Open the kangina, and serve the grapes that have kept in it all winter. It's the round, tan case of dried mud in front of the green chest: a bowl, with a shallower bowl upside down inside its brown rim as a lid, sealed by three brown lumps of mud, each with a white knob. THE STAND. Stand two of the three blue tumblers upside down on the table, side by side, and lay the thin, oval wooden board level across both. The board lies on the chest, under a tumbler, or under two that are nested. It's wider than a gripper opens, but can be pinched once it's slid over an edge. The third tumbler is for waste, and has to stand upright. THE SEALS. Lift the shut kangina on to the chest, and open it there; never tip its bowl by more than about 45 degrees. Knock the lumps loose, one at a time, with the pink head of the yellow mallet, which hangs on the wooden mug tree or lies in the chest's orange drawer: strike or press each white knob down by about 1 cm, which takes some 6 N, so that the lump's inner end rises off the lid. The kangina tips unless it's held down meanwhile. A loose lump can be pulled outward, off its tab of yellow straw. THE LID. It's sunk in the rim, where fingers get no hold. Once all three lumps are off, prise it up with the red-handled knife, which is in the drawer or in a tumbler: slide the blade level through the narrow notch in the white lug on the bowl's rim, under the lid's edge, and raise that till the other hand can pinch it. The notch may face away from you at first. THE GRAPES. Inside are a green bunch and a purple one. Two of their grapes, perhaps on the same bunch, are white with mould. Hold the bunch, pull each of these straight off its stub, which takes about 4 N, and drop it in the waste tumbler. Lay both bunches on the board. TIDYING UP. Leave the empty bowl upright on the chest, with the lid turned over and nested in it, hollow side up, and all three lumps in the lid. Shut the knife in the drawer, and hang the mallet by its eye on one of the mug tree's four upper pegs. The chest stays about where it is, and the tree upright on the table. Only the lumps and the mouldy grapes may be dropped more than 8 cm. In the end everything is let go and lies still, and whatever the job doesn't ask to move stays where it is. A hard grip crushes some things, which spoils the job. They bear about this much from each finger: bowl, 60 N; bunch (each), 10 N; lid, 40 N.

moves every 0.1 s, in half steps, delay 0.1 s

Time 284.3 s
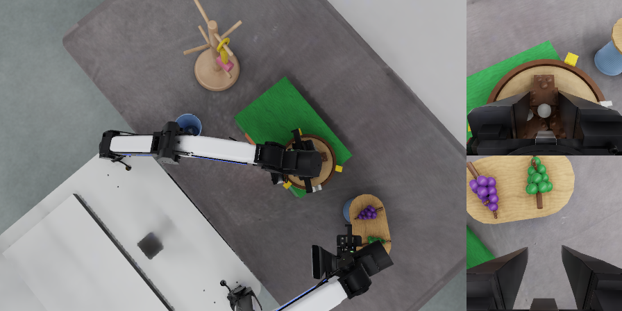C583 R578779221520597510501510401043 L559785284561578514521501402034

L500498500500500500512
L500498500500500500507
hold
hold
hold
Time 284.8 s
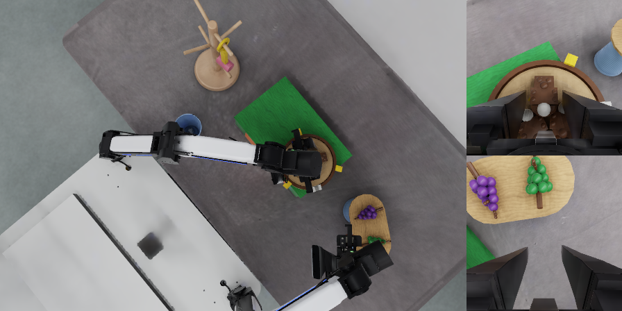C583 R578779221520597510501510401043 L560784284561578513521500402045

L499480502
L499460502
L489462501
L479478500500500506500
L472484499
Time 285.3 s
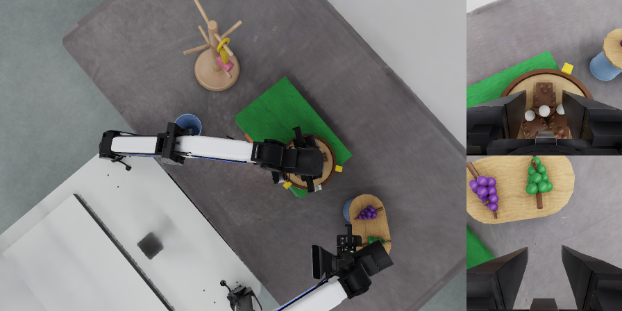C583 R578779221520597510501510401043 L558776284562578513521500402045

L464480498
L458482490
L459482483
L450488473
L445490469
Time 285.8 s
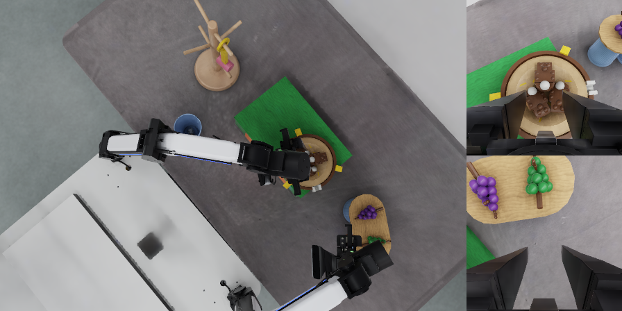C583 R578779221520597510501510401043 L547773281560579513520501402045

L454488474
L463490479
L468496485
L472494486
L477494490
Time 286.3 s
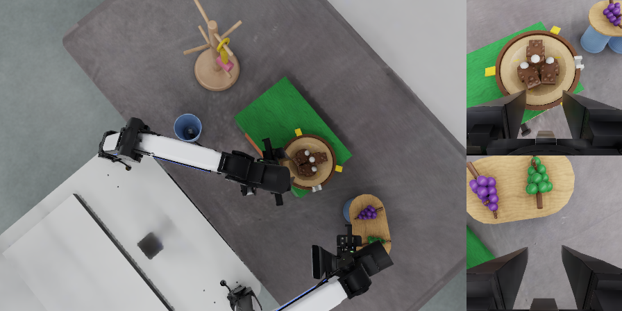C583 R578779221520597510501510401043 L538772275561578513520501402045

L485496495
L488496495
L488496495
L485496495
L485496495
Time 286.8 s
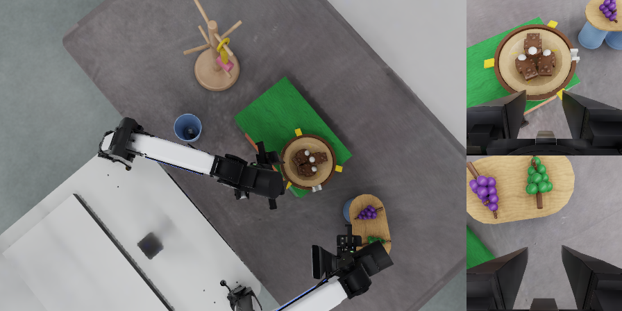C583 R578779221520597510501510401043 L534771273561578513520501402045

L485496495
L491496495
L497498500
hold
hold
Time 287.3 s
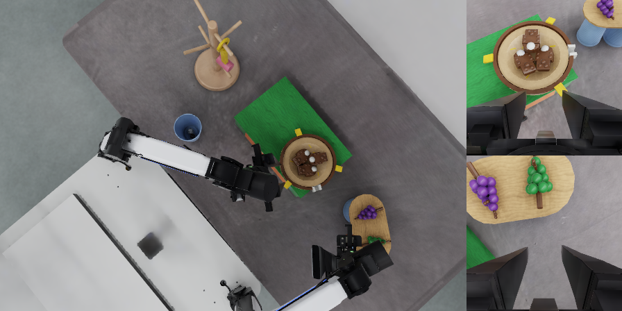C583 R578779221520597510501510401043 L532771272561578513520501402045

L500496503
L500498503
hold
hold
hold
hold
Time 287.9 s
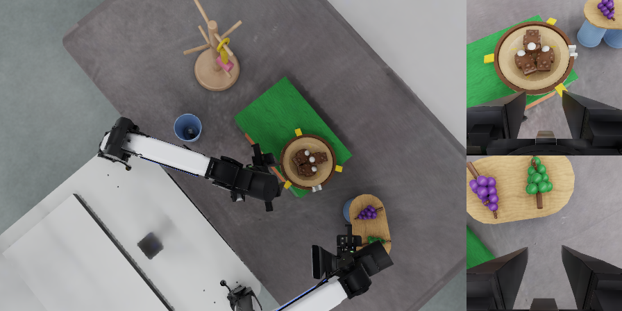C583 R578779221520597510501510401043 L532771272561578514521501402045

hold
hold
hold
hold
hold
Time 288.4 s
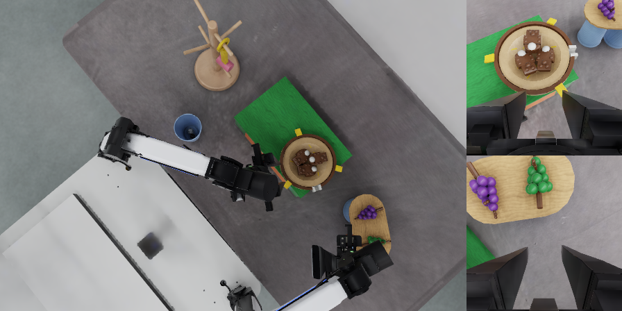C583 R578779221520597510501510401043 L532771272561578514521501402045

hold
hold
hold
hold
hold
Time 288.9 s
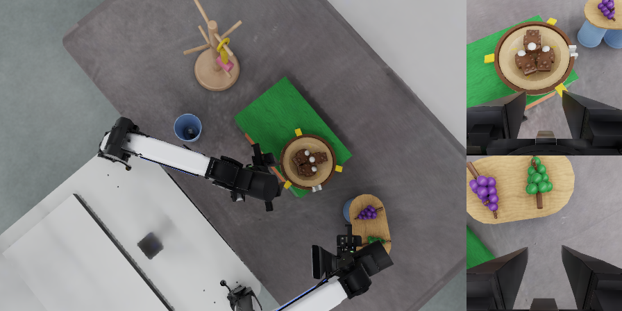C583 R578779221520597510501510401043 L532771272561578514521501402045

done
